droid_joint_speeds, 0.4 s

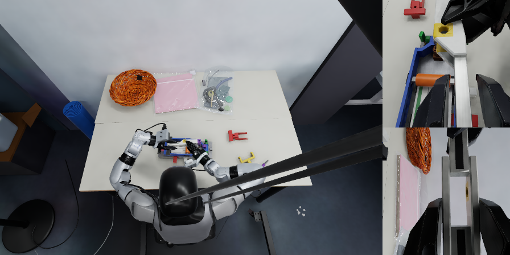R joints -64 -68 86 -45 -12 44 -22, 295 -21 181, 76 65 0, 0 1 100, 27. L joints -64 54 -30 0 -39 33 -66, 290 38 179, -4 -86 -51, -100 4 0, 22. Camera -104 -33 1046, 49 -1 -87, -5 -100 -2

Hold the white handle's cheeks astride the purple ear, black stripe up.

[-0.25, -0.94, -0.52, 0.03, 0.93, -1.22, 0.36, 0.84, -0.10, 0.23, 0.12, 0.20, -0.08, -0.07, -0.34, 0.70]
